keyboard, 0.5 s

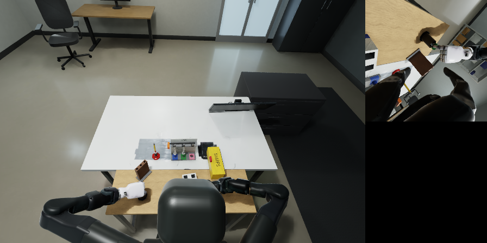R 46 936 321, -81 55 19, -56 -64 -53, 54, tips 4 88 179, 5 159 194, -8 97 125, -27 96 127, -46 98 126. L -227 1057 372, 0 97 26, 100 0 -2, 34, tips 37 94 157, 40 152 167, 39 104 106, 57 107 99, 74 111 95. Camera 1144, 2 75 66, 100 -3 0

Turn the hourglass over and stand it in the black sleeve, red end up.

R> z6 L> a2 r44 x9
